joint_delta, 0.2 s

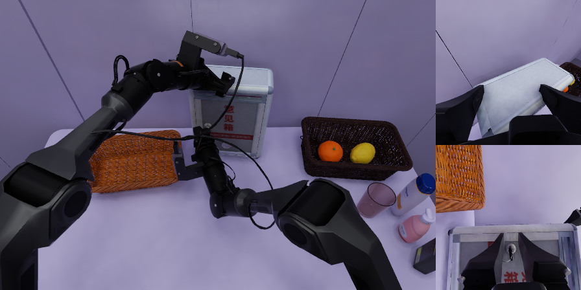R joints 44 137 -79 30 -58 -111, 496 50 143, 94 34 -4, 4 1 100, 24. L joints -24 127 -121 -28 28 28, 567 6 295, 72 -51 -47, -58 -82 0, 100. Camera -1 1 709, 63 -1 -78, 0 -100 1

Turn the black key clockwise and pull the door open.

R479499500468509518501 L502518507503517500500
